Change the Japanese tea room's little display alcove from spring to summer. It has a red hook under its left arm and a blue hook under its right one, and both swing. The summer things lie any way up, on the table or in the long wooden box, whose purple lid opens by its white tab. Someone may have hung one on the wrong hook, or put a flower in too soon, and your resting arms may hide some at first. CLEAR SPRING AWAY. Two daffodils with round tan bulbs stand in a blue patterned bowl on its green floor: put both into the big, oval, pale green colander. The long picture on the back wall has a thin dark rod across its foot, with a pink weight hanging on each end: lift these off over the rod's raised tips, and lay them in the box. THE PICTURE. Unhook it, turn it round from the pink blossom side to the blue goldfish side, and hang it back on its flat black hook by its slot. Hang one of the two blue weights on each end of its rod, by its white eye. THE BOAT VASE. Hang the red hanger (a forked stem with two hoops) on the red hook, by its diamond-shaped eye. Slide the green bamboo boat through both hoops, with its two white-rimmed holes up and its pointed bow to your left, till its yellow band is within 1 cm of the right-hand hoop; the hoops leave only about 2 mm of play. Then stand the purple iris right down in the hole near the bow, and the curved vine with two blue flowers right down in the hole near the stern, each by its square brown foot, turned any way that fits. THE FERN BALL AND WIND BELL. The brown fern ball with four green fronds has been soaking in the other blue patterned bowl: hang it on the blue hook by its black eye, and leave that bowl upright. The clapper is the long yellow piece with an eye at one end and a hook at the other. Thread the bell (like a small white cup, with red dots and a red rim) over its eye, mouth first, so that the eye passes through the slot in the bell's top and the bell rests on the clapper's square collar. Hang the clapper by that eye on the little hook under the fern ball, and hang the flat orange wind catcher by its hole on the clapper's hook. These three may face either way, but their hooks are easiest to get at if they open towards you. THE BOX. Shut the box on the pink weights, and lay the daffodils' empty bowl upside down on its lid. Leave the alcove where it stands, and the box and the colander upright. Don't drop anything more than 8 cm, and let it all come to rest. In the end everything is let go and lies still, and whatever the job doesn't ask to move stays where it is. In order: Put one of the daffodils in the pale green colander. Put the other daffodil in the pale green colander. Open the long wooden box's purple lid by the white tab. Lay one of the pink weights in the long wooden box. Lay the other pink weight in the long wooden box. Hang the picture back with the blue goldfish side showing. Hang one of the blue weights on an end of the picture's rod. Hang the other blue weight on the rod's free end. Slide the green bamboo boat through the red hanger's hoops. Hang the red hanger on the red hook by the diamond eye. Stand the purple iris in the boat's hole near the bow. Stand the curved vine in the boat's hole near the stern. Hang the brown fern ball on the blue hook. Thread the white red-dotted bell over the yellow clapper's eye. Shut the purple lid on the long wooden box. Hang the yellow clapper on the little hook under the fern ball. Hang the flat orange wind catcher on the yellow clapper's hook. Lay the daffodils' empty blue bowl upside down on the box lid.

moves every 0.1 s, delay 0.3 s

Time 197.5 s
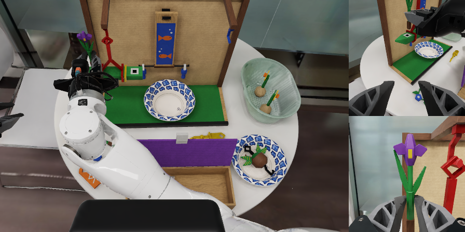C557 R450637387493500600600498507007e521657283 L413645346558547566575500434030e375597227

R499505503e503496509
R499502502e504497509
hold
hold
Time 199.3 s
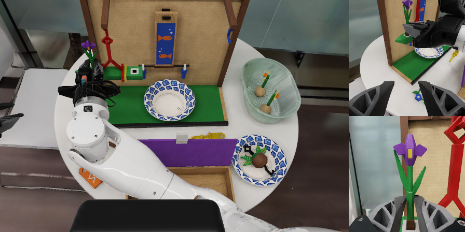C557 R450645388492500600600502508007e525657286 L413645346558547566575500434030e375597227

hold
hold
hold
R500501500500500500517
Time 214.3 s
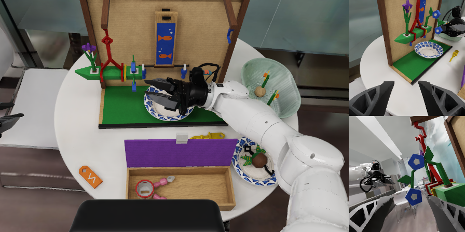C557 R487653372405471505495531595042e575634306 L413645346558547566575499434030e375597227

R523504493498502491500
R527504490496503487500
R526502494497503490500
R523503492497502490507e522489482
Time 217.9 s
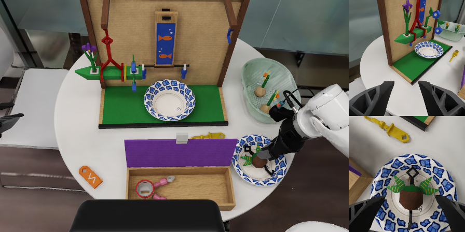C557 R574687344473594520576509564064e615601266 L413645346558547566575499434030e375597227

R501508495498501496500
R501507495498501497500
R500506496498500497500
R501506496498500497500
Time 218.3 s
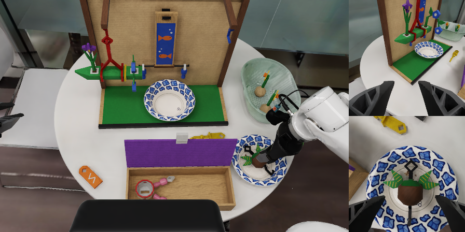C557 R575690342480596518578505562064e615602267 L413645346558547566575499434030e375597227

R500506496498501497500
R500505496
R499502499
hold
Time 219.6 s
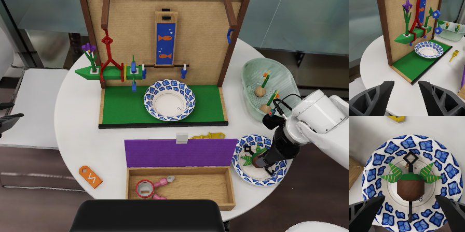C557 R576694341485598516579503561064e614603269 L413645346558547566575499434030e375597227

R499512501
R499510501
R499509501
R499508500
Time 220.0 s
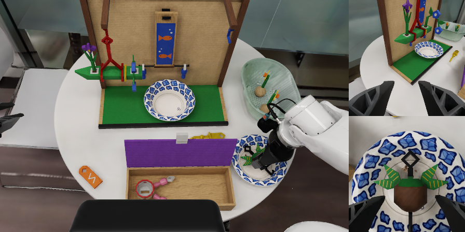C557 R575701342486598515580502560064e613605271 L413645346558547566575499434030e375597227

R499507500
R499507500
R499507501
R499506500
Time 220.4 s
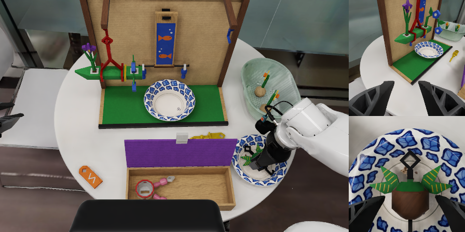C557 R574704342486598515580502560064e613607273 L413645346558547566575499434030e375597227

R500503500500500499460
R500501500500500499460e500496503
R499501499500500500460e500496503
R499501499500500500460
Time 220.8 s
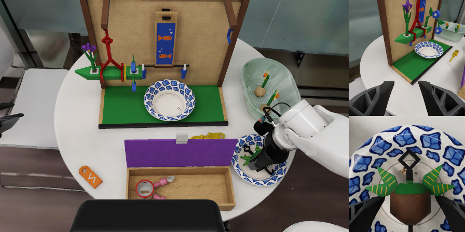C557 R574706342487598515580502560050e612607274 L413645346558547566575499434030e375597227

R499500499500500500460
R499500499500500500460
hold
hold
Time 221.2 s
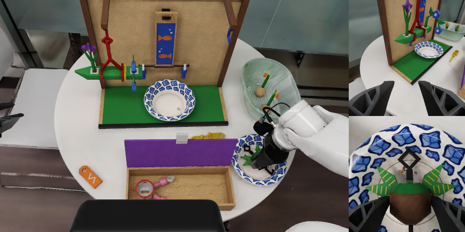C557 R574706342487598515580501560045e612606274 L413645346558547566575499434030e375597227

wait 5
R500485501501500501490
R500470503502501501490
R496468513510503503490
R492473519516504506490
R492476517517504507490
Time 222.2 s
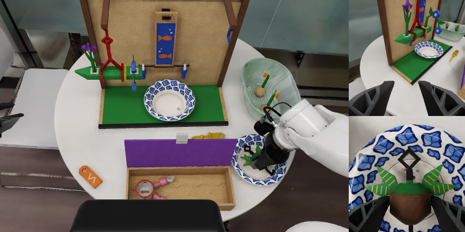C557 R574702342486598515580502559045e613605272 L413645346558547566575499434030e375597227

R491476517517505506490
R490476516516505506490
R489475517517504506490
R489475516517505506490
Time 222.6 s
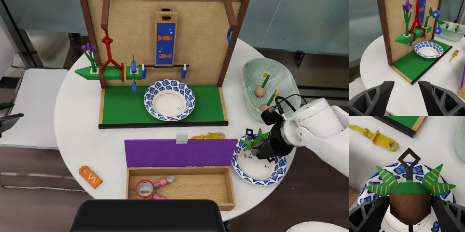C557 R571690350480589540585496553045e615600264 L413645346558547566575499434030e375597227

R487475514517505506490
R486475514517504506490
R486474514516504506490
R486474514516505505490
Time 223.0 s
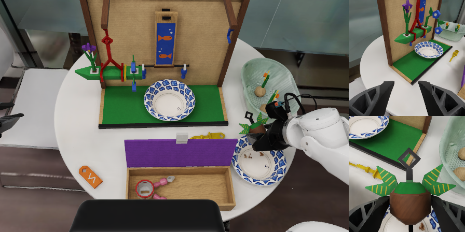C557 R566679358476573564589491545045e616597258 L413645346558547566575499434030e375597227

R484474514517505505490
R482474513517504506490
R483474513516504506490
R482475514516504505490
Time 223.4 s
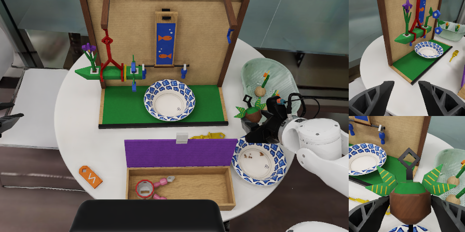C557 R560667364476553582593489535045e616596255 L413645346558547566575499434030e375597227

R481475515517504505490
R480476515517504506490
R480476515517504506490
R481477515516504506490
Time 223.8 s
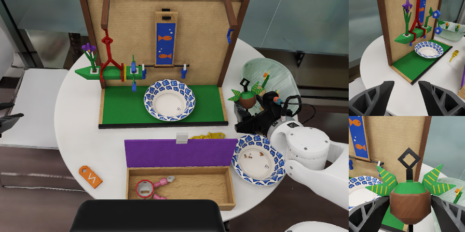C557 R554655371479528594596489525045e616599259 L413645346558547566575499434030e375597227

R482478517516505506490
R483479518517505506490
R483480518517505506490
R485482520516506506490e484531528
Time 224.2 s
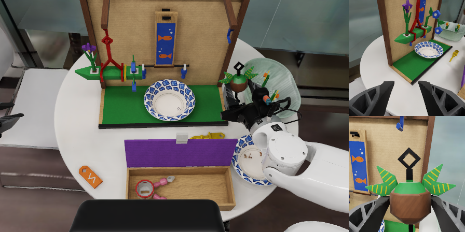C557 R546644377485502599599493515045e614606269 L413645346558547566575499434030e375597227

R484482520516505506490e481533527
R492489512509503504490
R498498505
R502499502
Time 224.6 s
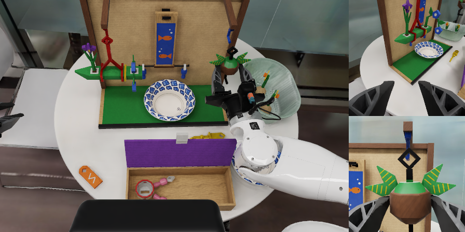C557 R539636385494476597600499506045e609615280 L413645346558547566575499434030e375597227

hold
hold
hold
R501500503
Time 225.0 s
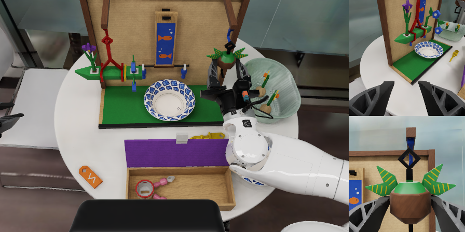C557 R539635386495475597600500506045e606618282 L413645346558547566575499434030e375597227

R501501504
R501501505
R501500505502499500490
R500499507501500501490
R499500508
R498498508
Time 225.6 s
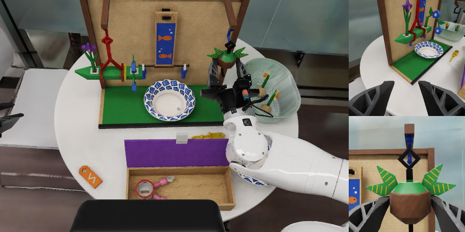C557 R539636387494474596600500506045e606618283 L413645346558547566575499434030e375597227

R500499509
R500499506
R500499505
R499499506500499501490
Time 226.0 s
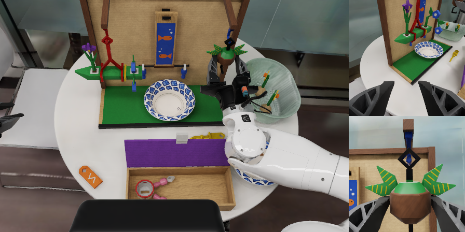C557 R539636391495474597600501506045e605619284 L413645346558547566575499434030e375597227

R499499506
R500501503
R499504501
R499504500
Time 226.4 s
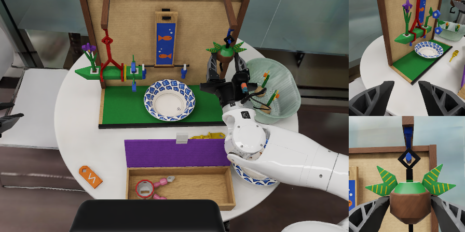C557 R539636393495475597600502506045e604619285 L413645346558547566575499434030e375597227

R499503500
hold
hold
hold
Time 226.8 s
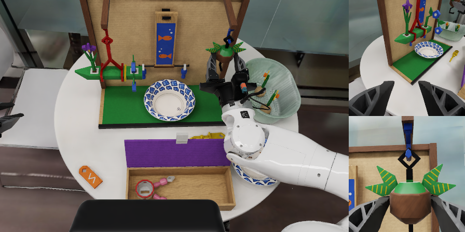C557 R539637393495474597600502506045e604620286 L413645346558547566575499434030e375597227

R500501500500500500516
R500501500500500500516
R500500500500500500513
hold
hold
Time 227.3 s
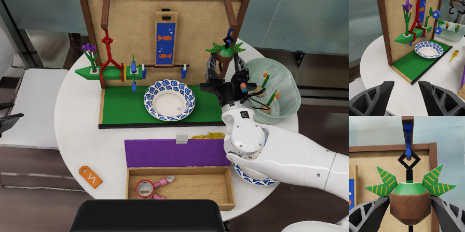C557 R539637393495474596600502506058e604620286 L413645346558547566575499434030e375597227

hold
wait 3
R500504485
R501508471
R500508477
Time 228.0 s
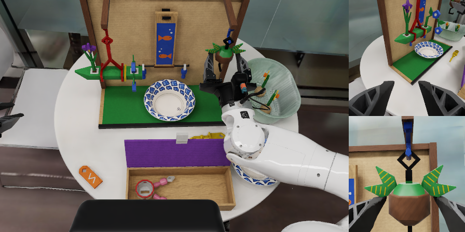C557 R539637393495474596600502506059e604620285 L413645346558547566575499434030e375597227

R492507481493498499500
R484507476488497498500
R477505476485495498500
R474503481483495497500
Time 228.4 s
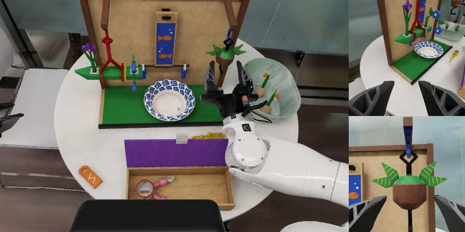C557 R539641384494478597600501506059e607618282 L413645346558547566575499434030e375597227

R473501483483494497500
R472500483483493497500
R473500482483493497500
R472499482484493497500e498500505
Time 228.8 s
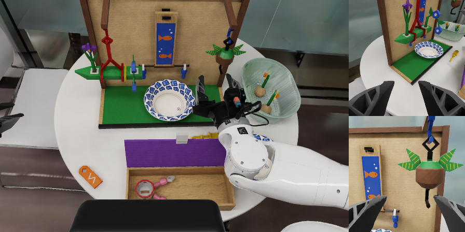C557 R529644375487504599599498513059e609615280 L413645346558547566575499434030e375597227

R472500481484493497500e495503509
R471501480483493497500
R471500480484492496500
R471500481485491497500
